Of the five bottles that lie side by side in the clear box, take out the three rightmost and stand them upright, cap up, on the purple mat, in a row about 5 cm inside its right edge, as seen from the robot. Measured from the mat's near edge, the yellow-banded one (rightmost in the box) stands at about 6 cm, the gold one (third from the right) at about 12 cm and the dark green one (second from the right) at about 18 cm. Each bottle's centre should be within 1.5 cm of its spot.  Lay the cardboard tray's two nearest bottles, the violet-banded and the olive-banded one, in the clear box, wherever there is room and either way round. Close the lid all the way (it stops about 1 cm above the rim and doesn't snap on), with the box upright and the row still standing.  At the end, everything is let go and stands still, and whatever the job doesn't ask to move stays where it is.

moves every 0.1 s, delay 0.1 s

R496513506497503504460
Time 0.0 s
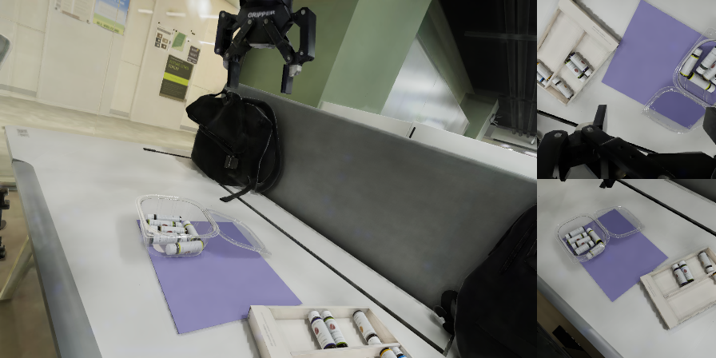C514 R497501356523597503415518549088e406403268

R492527511493506507460
R488537517491508511460
R486543522489510513460
R486545525488511514460
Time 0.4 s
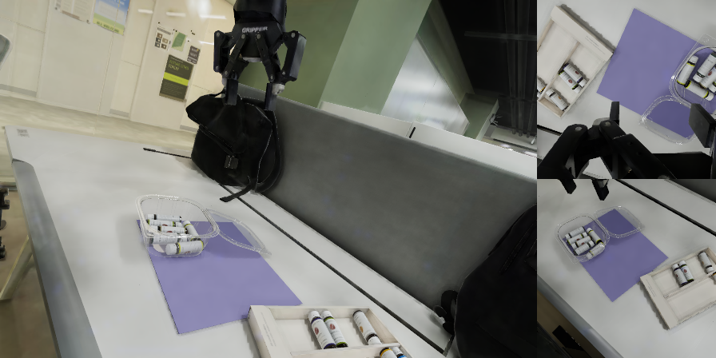C514 R495508357518598498416517552062e410402273

R487544525488511514470
R487544525488511514479
R487544525488511514488
R487543525488511514500
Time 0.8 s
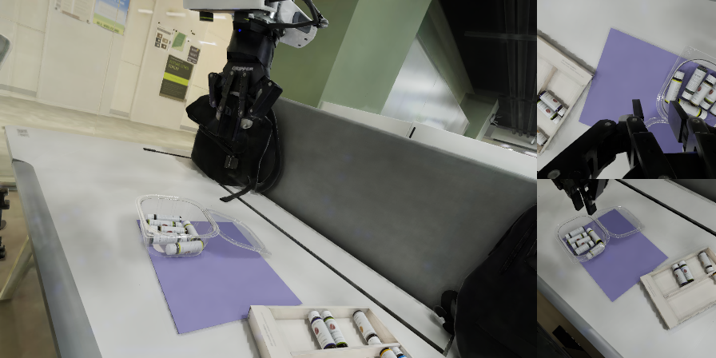C514 R490521362505599486419512557028e422401288

R487543525487512514500
R486543525487512514500
R486542525487512514500
R486543526488511514500
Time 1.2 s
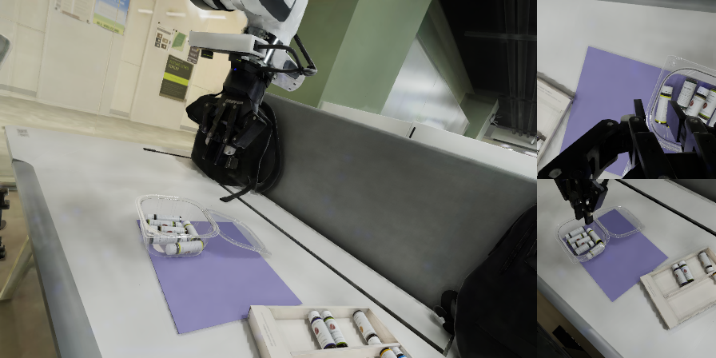C514 R487534368491596475424509564027e435404302

R486543526488511514500
R486542525488511514500
R486542525487512514500
R486542525487512514500
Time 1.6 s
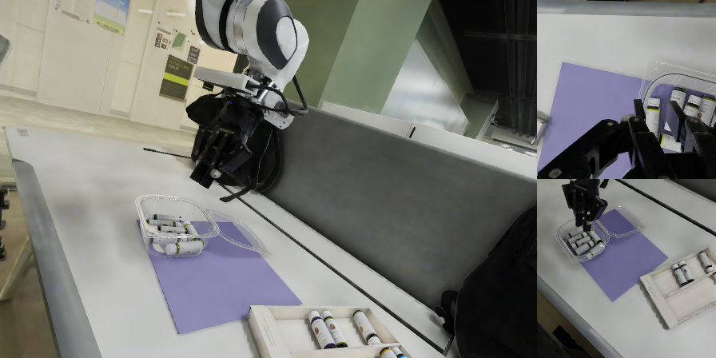C514 R482547373476591467429507570027e446412316

R486540524488511513500
R490530520491509510500
R491525518492508509500
R492519515492507508500
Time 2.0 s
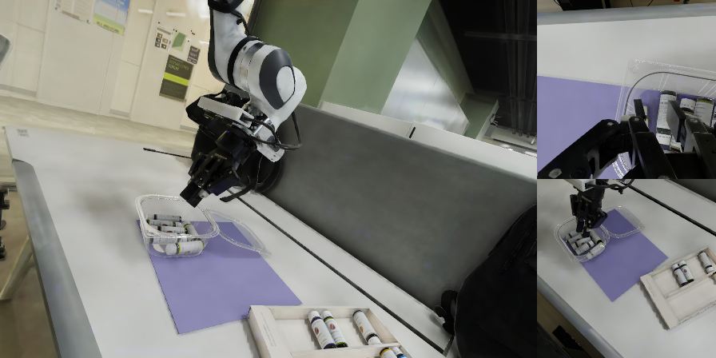C514 R479559378463584461434506575027e456423328

R491515514493507507500
R492513513494506506500
R492510511495506505500
R493508509495505505500
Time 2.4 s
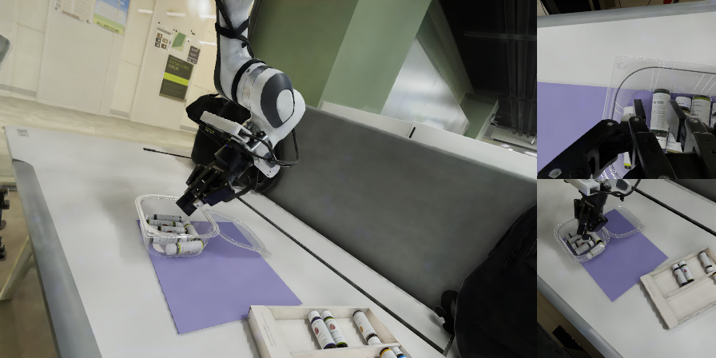C514 R478565381456580458437506578027e460431333

R494506508495505504500
R494505508496504504500
R494505508496504504500
R493504507496504504500
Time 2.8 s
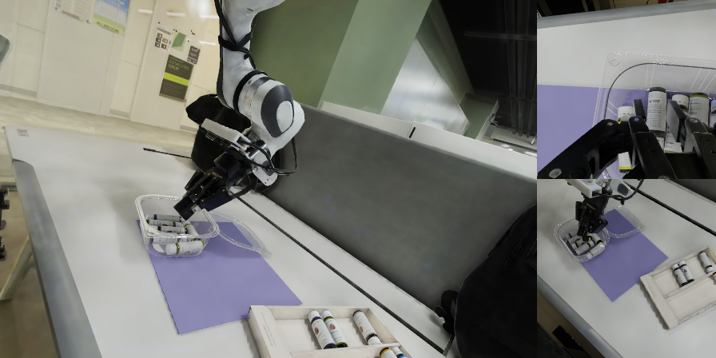C514 R477568382453577457439506579027e462435335

R494502506497504503500
R495500505497503502500
R496497504498503502500
R496495503498502501500
